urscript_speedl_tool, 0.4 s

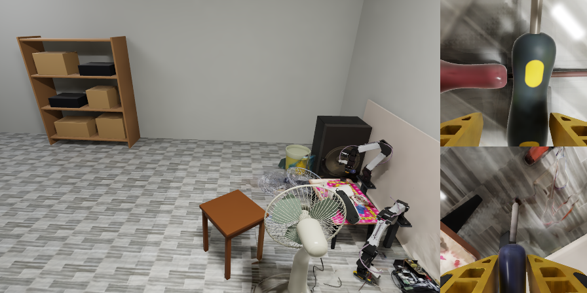R 1234 1287 2132, -4 100 9, 62 -5 78, 19. L 1018 1603 1245, 7 100 -5, -79 2 -61, 52. Camera 1640, 0 43 90, 100 0 0

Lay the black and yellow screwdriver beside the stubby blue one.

speedl(in_tool([-0.055, -0.098, -0.087, -0.03, 0.03, -0.24]), a=5) # right
rq_move(255) # right
speedl(in_tool([-0.001, 0.000, 0.038, 0.01, -0.01, 0.00]), a=5) # left
rq_move(116) # left
